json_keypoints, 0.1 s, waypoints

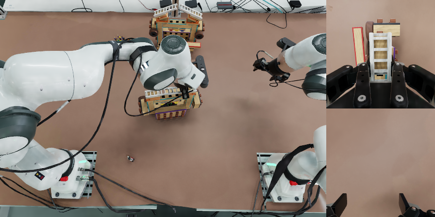R 419 -410 201, 25 5 -97, -49 -86 -17, 88. L 312 -31 241, 3 -19 -98, -99 -15 0, 32. Camera -49 58 1044, 33 1 -95, 1 -100 -1
{"right": {"points": [388.9, -415.6, 317.4, 445.6, -363.6, 210.6, 392.7, -456.4, 192.3]}, "left": {"points": [307.5, -7.4, 359.0, 285.8, -34.5, 241.2, 337.2, -26.6, 241.4]}}

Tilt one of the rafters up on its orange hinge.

{"right": {"points": [388.7, -415.2, 317.4, 445.7, -363.6, 210.5, 392.7, -456.4, 192.4]}, "left": {"points": [309.1, -15.3, 362.2, 301.8, -33.2, 243.3, 321.7, -30.1, 243.4]}}
